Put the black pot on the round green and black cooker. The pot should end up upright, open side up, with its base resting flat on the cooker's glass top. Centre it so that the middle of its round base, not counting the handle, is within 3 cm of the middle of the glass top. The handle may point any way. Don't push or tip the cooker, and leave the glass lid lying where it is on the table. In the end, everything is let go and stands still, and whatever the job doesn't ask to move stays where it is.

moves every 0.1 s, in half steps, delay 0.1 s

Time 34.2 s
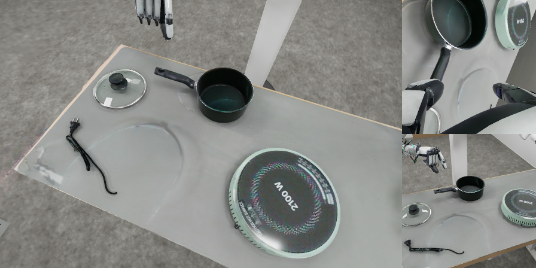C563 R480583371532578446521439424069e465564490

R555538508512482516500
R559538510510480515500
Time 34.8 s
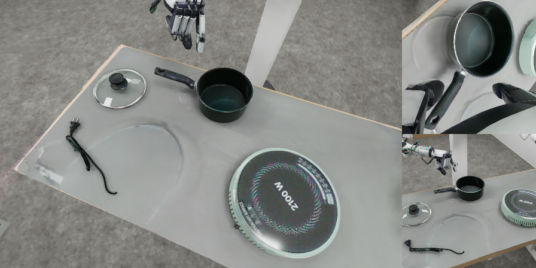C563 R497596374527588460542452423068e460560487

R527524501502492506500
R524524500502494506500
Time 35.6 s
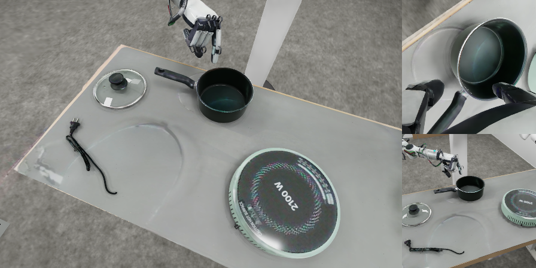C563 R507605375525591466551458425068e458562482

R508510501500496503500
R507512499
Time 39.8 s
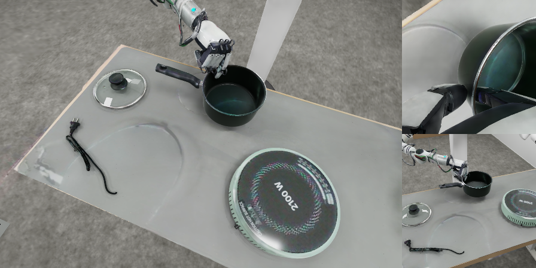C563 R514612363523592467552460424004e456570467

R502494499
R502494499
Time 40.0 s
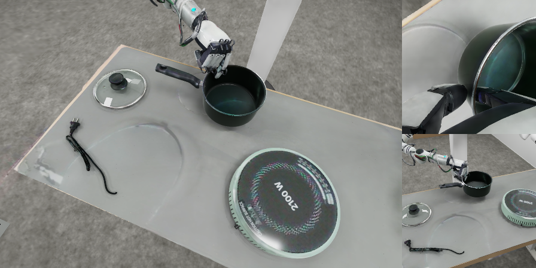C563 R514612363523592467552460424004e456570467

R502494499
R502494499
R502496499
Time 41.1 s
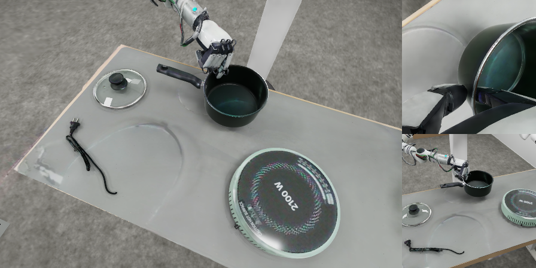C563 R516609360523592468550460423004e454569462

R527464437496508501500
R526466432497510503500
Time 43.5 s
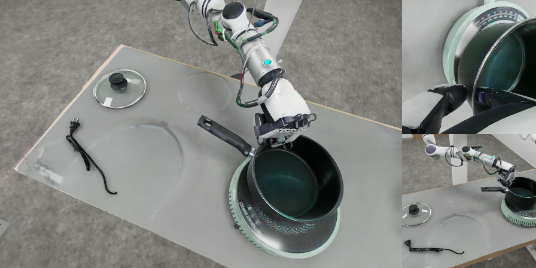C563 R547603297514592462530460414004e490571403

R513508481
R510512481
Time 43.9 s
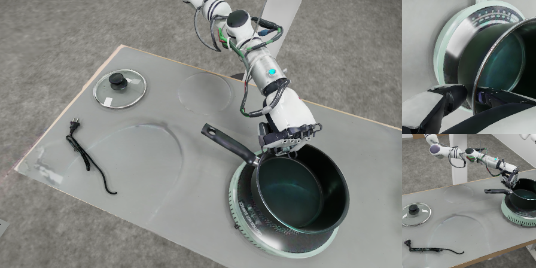C563 R548605294514591462530460414004e495572402

R509506489
R506508492
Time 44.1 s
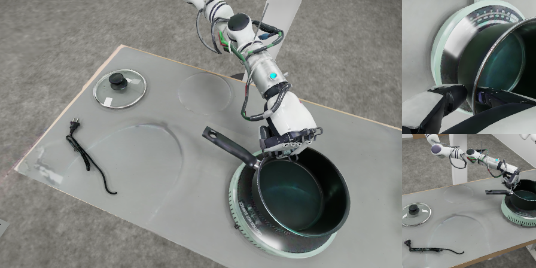C563 R548606293514591462530460413004e497572402

R505512496
R506518500
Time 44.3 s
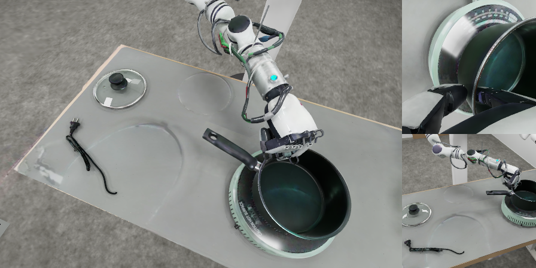C563 R549606292514591462530459414004e499572402

R505516503
R505510503
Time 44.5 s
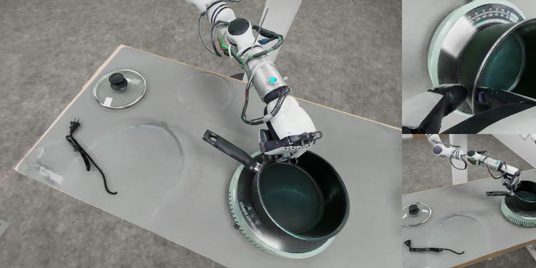C563 R549607292514591462530459414004e500573402

R504506502
R504506502
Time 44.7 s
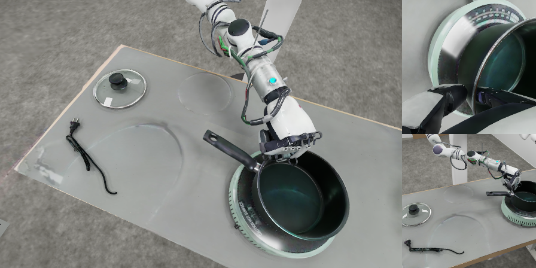C563 R549608292515591462530459414004e500573402

R504506502
R503504503
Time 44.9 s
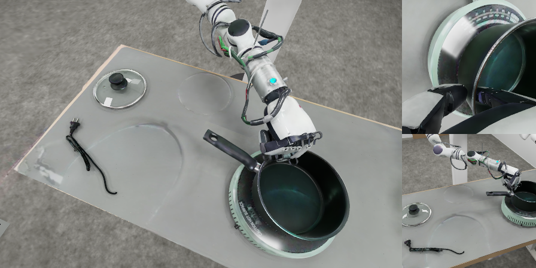C563 R549608292514591462530459414004e500573402

R501504502
hold
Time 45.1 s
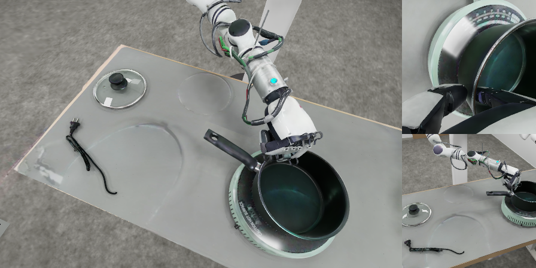C563 R549608292514591462530459414004e501573402

hold
hold
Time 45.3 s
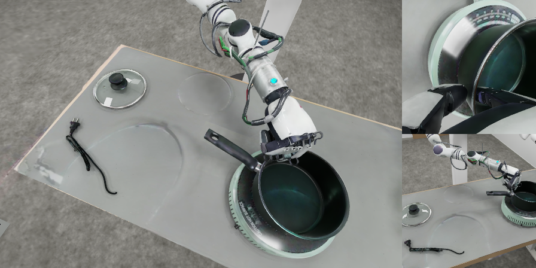C563 R549608292514591462530459414004e501573402

R498502501501502502540
R500502500501502502540
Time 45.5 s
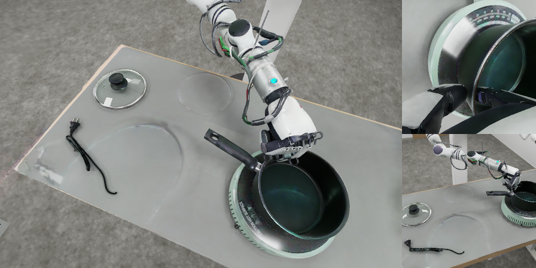C563 R550608292514591462530459414008e501573402

R499500498500500500540
R497502500500500500530
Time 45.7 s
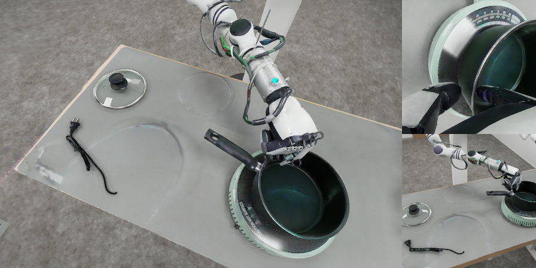C563 R550608292514591462530459414030e501573402

R496504501501502502520
R497504500501502502512
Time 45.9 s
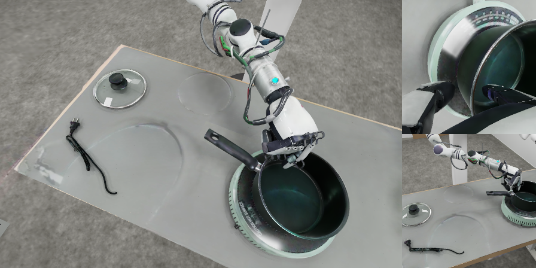C563 R550608292514592462530460413042e501573402

R500500500500500500508
R500498500498500501506
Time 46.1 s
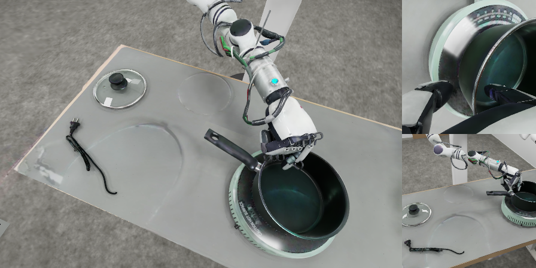C563 R550608292514592462530460413045e501573402

R500500500498500501505
R500500500500500500505
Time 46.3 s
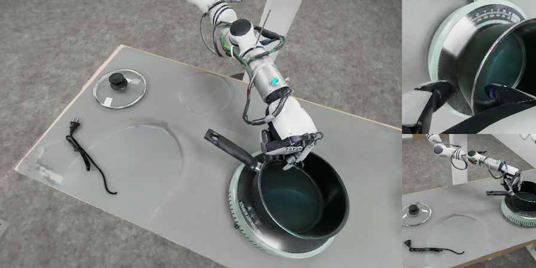C563 R549608292513591462530459414045e501573402

R501500502502500499505
R500476503500500500518
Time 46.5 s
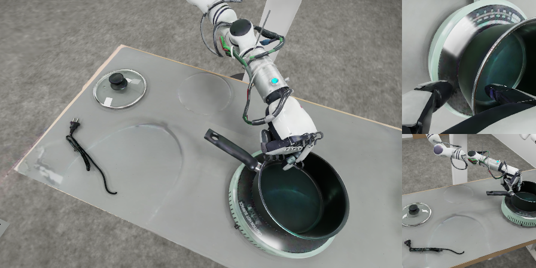C563 R550608292514592462530460414046e500573402

R494452505498500501518
R491418511498500501529
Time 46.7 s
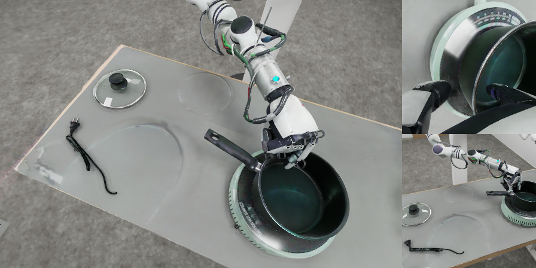C563 R550606293514592463530460413052e498571401

R486398517498500501524
R481388524496500501532
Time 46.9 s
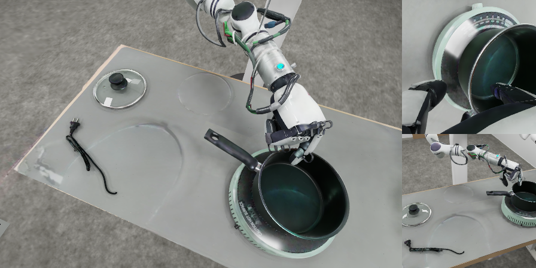C563 R550598295514592463530461413064e493566399

R479392534496500501525
R487438522498500501517
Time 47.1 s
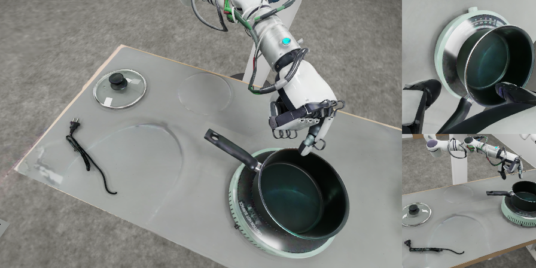C563 R548585299514592462530460414082e486560397

R494478505498500501511
R496502501501502502507
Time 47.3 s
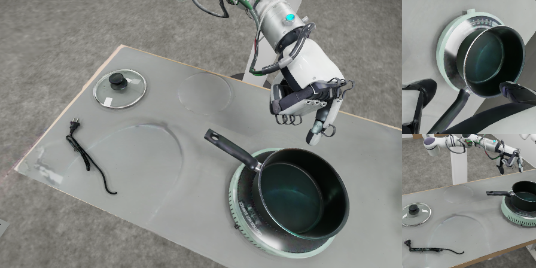C563 R547581299514591462530459414088e484558397

R496502501500502500505
R498502501500500500505
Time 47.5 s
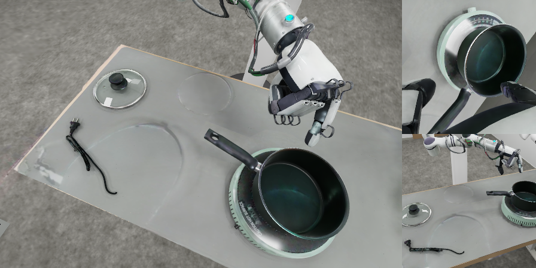C563 R547582299513591462530459414089e484558397

R503502503
hold
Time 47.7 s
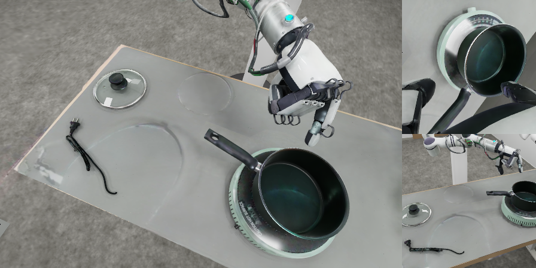C563 R547582300514591462530459414089e484558397

hold
hold
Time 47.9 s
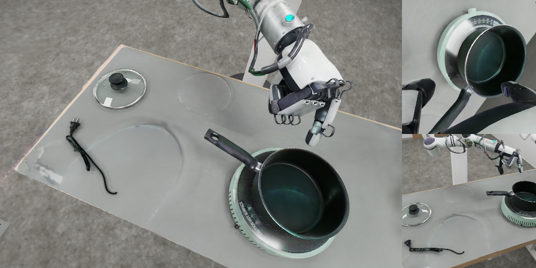C563 R547582300514591462530459414090e484558397

hold
hold
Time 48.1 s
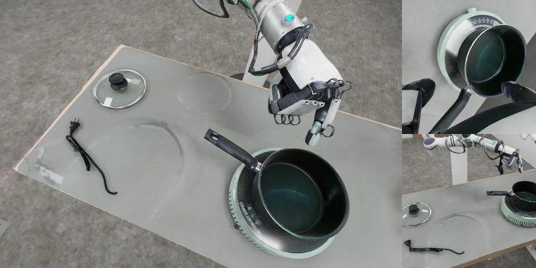C563 R547582300514591462530459414090e484558397

hold
hold
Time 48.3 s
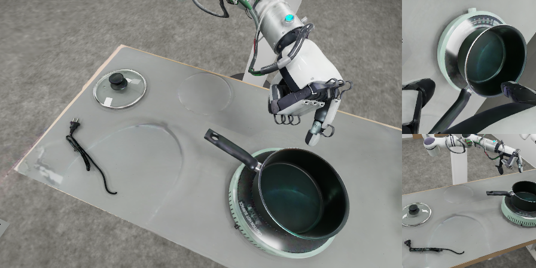C563 R547582300514591462530459414090e484558397

hold
hold
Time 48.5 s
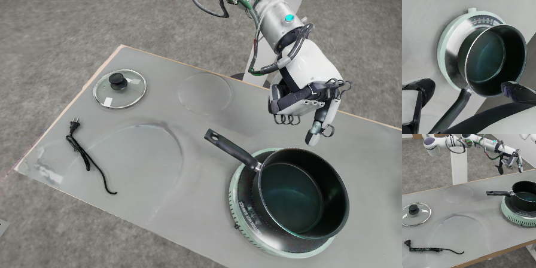C563 R547582300514591462530459414090e484558397

hold
hold
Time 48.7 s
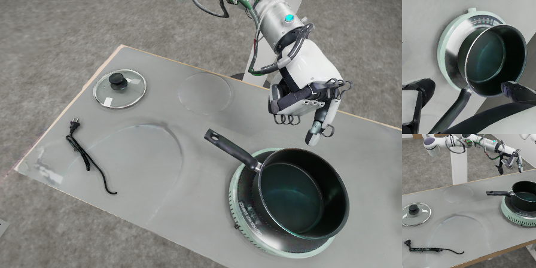C563 R547582300514591462530459414090e484558397

hold
hold
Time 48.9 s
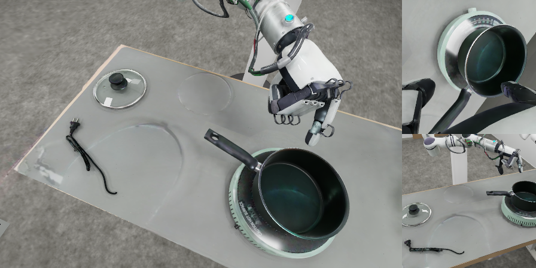C563 R547582300514591462530459414090e484558397

done
